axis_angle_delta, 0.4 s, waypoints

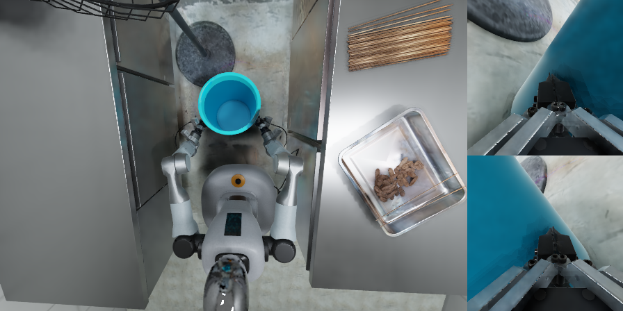R 573 -107 193, 75 41 -52, -5 -75 -66, 0. L 569 199 191, 75 -41 -53, 0 -79 62, 0. Camera 571 -56 1502, -22 7 -97, -1 -100 -7

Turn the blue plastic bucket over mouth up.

right position: -4.5 1.1 -0.7; rotation: -0.01 0.96 0.29 7.7
left position: -4.4 -1.1 -0.7; rotation: -0.21 0.97 -0.09 8.1
